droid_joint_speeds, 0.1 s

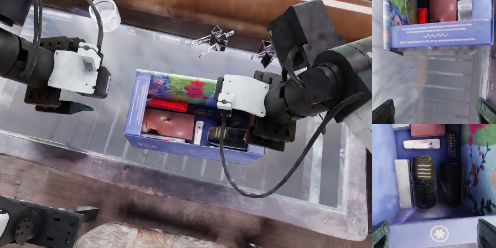R joints 32 102 94 -74 -9 -60, 294 -100 169, 5 21 -98, 100 4 6, 79. L joints -10 81 77 -71 22 75, 273 199 201, 18 -41 -90, -98 -8 -16, 71. Camera 124 4 625, 28 3 -96, 21 -98 3

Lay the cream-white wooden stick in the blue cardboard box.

[-0.78, -0.35, -0.29, -0.02, -0.45, -0.74, 0.20, 0.00, 0.00, 0.00, 0.00, 0.00, 0.00, 0.28]
